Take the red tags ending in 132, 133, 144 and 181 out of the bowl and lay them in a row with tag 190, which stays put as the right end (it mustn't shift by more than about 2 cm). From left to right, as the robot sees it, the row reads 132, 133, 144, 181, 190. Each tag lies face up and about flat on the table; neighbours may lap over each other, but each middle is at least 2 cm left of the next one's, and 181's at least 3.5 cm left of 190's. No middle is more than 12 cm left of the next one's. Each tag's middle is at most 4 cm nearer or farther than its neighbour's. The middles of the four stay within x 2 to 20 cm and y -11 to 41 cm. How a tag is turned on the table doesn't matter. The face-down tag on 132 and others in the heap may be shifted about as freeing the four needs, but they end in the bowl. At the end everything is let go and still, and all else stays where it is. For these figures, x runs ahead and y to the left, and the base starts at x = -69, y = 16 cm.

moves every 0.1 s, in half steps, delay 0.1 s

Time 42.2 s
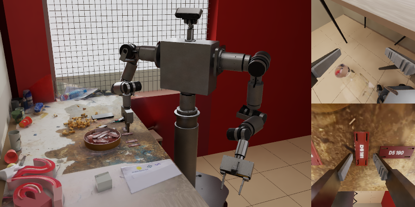C520 R452710699499600500466499594038e430659753 L586716539464566435412500548078e648667642 E500541

R476422490501498497500
R454442482502494495500
R440462478501494493500
R412480472503490494500e407456484
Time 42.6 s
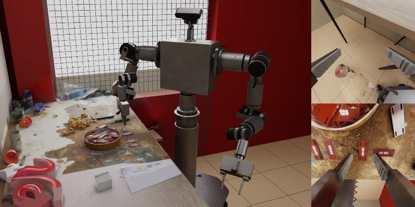C520 R443698695502600501462500592038e428658747 L586716538464566435412500548078e648667642 E500541

R396496467504488491500e400444492
R402500471502490492500
R419500476502492495500
R448518483503494496500
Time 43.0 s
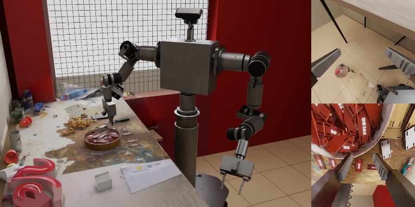C520 R423698690507600505454499589037e413649745 L586716539464566435412500548078e648667642 E500541

R469532489e471476509
R488532495e475478513
R494524501
R500514500
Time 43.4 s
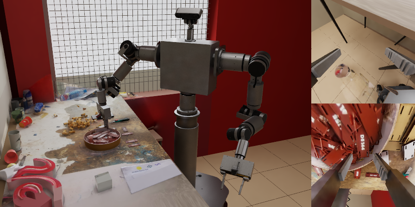C520 R419703688508600505453500588037e409646746 L586716539464566434412500548078e648667642 E500541

R500504500
hold
hold
R496510500499494498481
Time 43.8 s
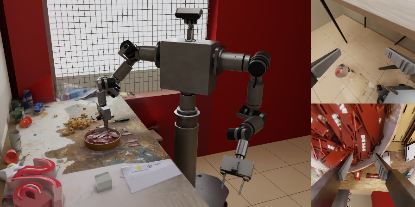C520 R419704688508600505453500588037e409646746 L586716539464566434412500548078e648667642 E500541

R492520502499488498481
R495526503500492500493
R496528502500496500500
R500522500
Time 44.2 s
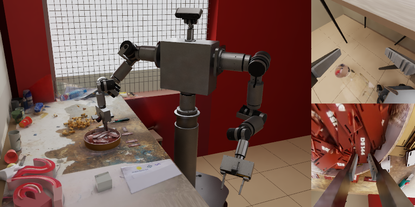C520 R418709688508600505448500585019e409646747 L586716539464566434412500548078e648667642 E500541

R504518500
R503510501
R496502502
R496500505500496500500
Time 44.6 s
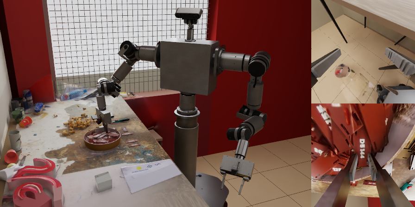C520 R418711688508600505447500585019e410646748 L586716539464566434412500548078e648667642 E500541

R498500505500492500500
R498500505501492502500
R497502506
R496492502
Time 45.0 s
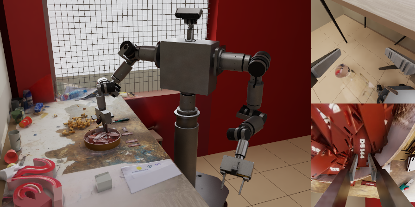C520 R418711689507600505444500583019e409646748 L586716539464566434412500548078e648667642 E500541

R496482497
R497476495500498500517
R497474495499498498517
R500490500
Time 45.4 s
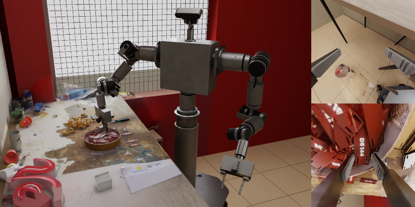C520 R417707689508600506443500582036e408645748 L586716539464566434412500548078e648667642 E500541

R502508504
R504516503
R504520500
R504512498
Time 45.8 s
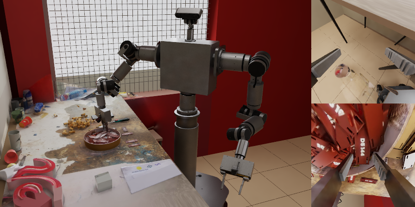C520 R417709689508600505443500582036e408645748 L586716539464566434412500548078e648667642 E500541

hold
hold
hold
R498500501504502503500
R498500501507502505500
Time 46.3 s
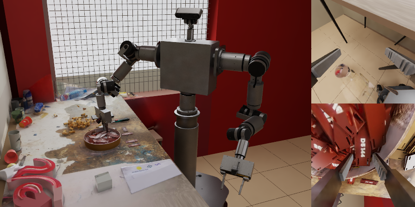C520 R418710690508600507443499582036e409646747 L586716539464566434412500548078e648667642 E500541

R499500498507500505500
R499500498508500507500
R498500501508500507500
R498502501507500505500
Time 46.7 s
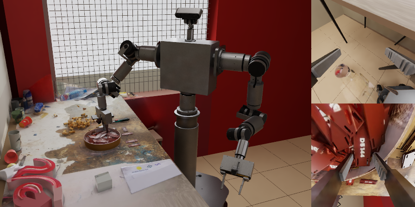C520 R418710690503599512443492582036e409646744 L586716539464566434412500548078e648667642 E500541

R501508502
R502512504
R502508504e492494502
Re491492500
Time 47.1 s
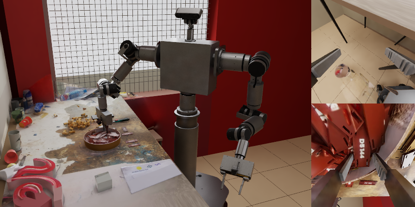C520 R418711689502599513443490582035e410646742 L586716539464566435412500548078e648667642 E500541

hold
hold
hold
hold
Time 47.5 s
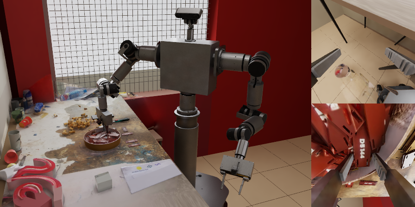C520 R418711689502599513443490582035e409645743 L586716539464566435412500548078e648667642 E500541

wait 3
R500500500495502496500
R502500499489502492500
R502502499488502491500
R498502501488502491500
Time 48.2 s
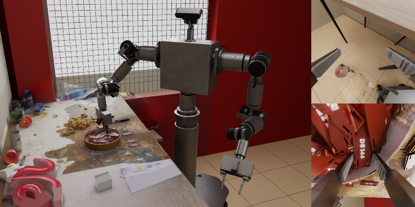C520 R418711689507600507444498583035e408645747 L586716539464566435412500548078e648667642 E500541

R499502503493502495500
hold
hold
hold
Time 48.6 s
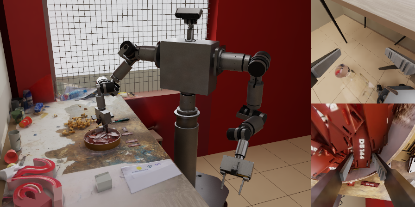C520 R418711690509600504444502583035e408645750 L586716539464566434412500548078e648667642 E500541

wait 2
R500502500
R500502500500500500486
R500500500500500500486
R502500499500500500493
R500502500500500500493
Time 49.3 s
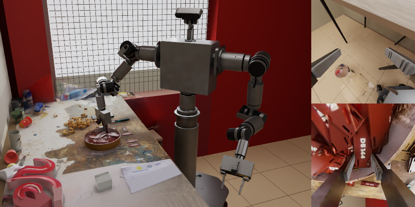C520 R418711690509600504444502583028e408645750 L586716539464566434412500548078e648667642 E500541

R500502500500500500493
R500496500505500493490
R501490497509500488490
R503486496515500481504
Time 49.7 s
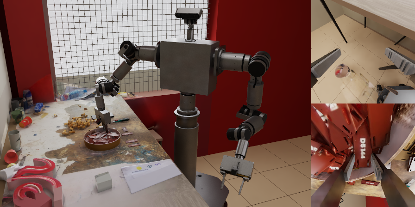C520 R418711690514599507445502583028e407644747 L586716539464566434412500548078e648667642 E500541

R503484496516500475500
R509480500514500479490
R514478504509500484490
R524476515504500491504
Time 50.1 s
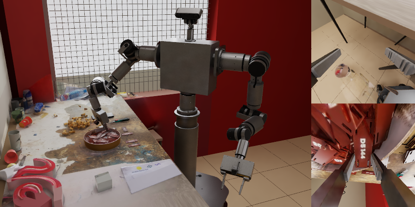C520 R420707690528594518444501583028e406643741 L587716539464566434412500548078e649667642 E500541

R529476521
R522472516495500512490
R512468510489500522490
R505476504488498520504e485484526
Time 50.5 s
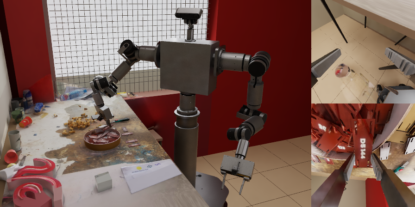C520 R424700692522597513445501583028e405642743 L587716539464566434412500548078e649667642 E500541

R499482503491498516500e483480518
R496490502496500509490
R500498500
R500502500500500500504
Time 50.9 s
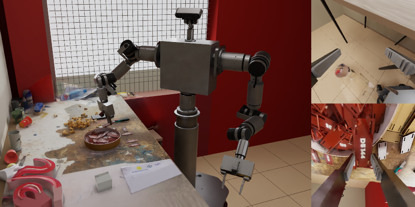C520 R425698693515598510444500583028e403640746 L587716539464566434412500548078e649667642 E500541

hold
R511502499500502500490
R519502497498502501490
R541502492497506504504
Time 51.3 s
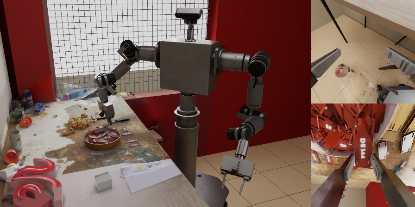C520 R426698692514599509445500584028e405642745 L587716539464566434412500548078e649667642 E500541

R559502491497512506500
R584504487496514509490
R602506482494518510490e541532458
R603510481494516510504e549532451
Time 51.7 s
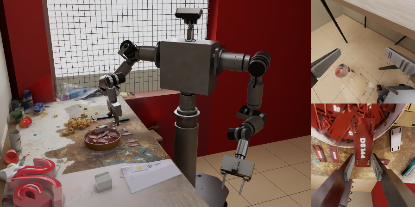C520 R443699689509600504457500590028e411647740 L587716539464566434412500548078e649667642 E500541

R599514481496516509500
R577528486497512506490
R553542492498506505490
R526558498499504503504
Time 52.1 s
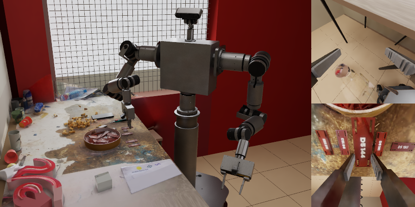C520 R459704686503600502465500594028e420653734 L587716539464566434412500548078e649667642 E500541

R509566500
R499556503500500500490
R498542501
R498530501500500500504
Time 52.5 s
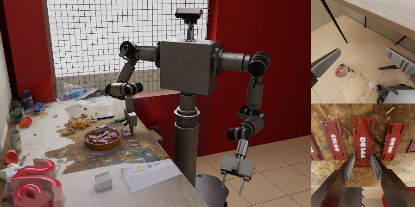C520 R460716686503600501465500594028e423655737 L587716539464566434412500548078e649667642 E500541

R501522502
R500512500500500500514
R500504500500500500509e509506504
Re509506504
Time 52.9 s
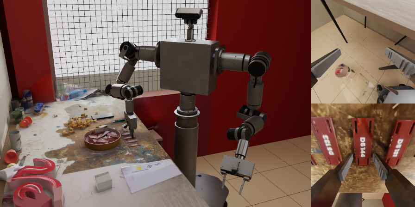C520 R460719686503600501465500594038e423655738 L587716539464566434412500548078e649667642 E500541

hold
hold
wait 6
R500488500
R499474498
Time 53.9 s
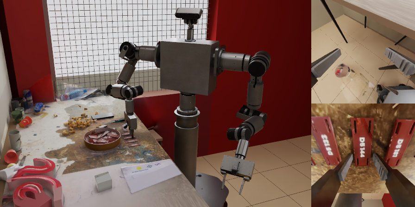C520 R460718687503600502465499594038e424655738 L587716539464566434412500548078e649667642 E500541

R501446497501500502540
R502422499499500503540
R497414504499500503521
R493414508499502503500
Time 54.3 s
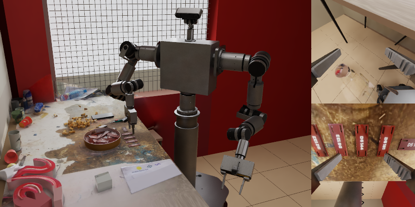C520 R460704687501600502465499594078e424655733 L587716539464566434412500548078e649667642 E500541

R495438507
R497462504499500503500
R498484501e522510495
Re515508503
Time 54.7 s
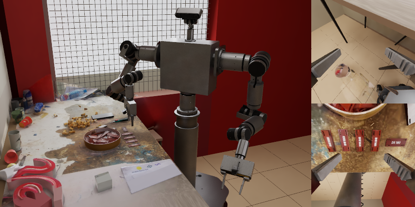C520 R459694688500600501466499594078e425655729 L587716539464566434412500548078e649667642 E500541

hold
hold
hold
hold
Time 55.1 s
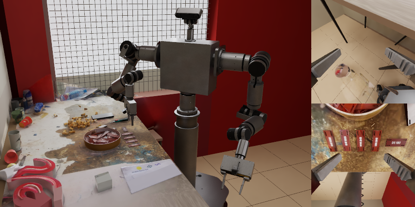C520 R459694688500600501466499594078e427655729 L587716539464566434412500548078e649667642 E500541

hold
hold
hold
hold
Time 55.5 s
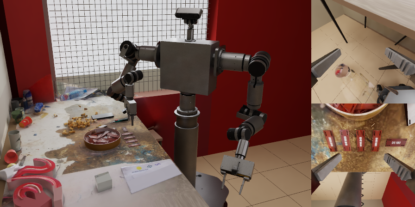C520 R459694688500600501466499594078e427655729 L587716539464566434412500548078e649667642 E500541

hold
hold
hold
hold
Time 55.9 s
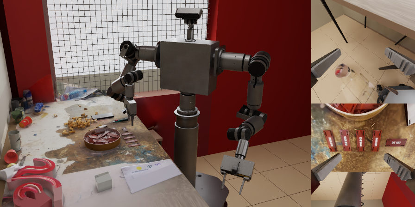C520 R459694688500600501466499594078e427655729 L587716539464566434412500548078e649667642 E500541

hold
hold
hold
hold
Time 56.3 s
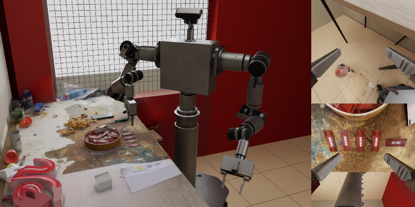C520 R459694688500600501466499594078e427655729 L587716539464566434412500548078e649667642 E500541

done
